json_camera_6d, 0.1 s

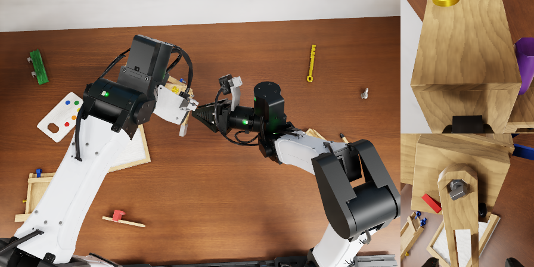R -2 -55 837, -93 -16 33, 36 -30 88, 35. L -116 -104 705, -10 -29 95, -45 87 22, 14. Camera 896, 0 -37 -93
{"right": {"position": [-0.002, -0.055, 0.837], "rotation": [0.045, -0.941, -0.337, 0.364, -0.298, 0.882], "gripper": 0.035}, "left": {"position": [-0.116, -0.104, 0.705], "rotation": [0.887, 0.406, 0.218, -0.450, 0.865, 0.220], "gripper": 0.014}}

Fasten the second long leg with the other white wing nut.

{"right": {"position": [0.011, -0.046, 0.828], "rotation": [0.034, -0.938, -0.346, 0.353, -0.313, 0.882], "gripper": 0.036}, "left": {"position": [-0.116, -0.104, 0.705], "rotation": [0.887, 0.406, 0.220, -0.450, 0.865, 0.220], "gripper": 0.000}}
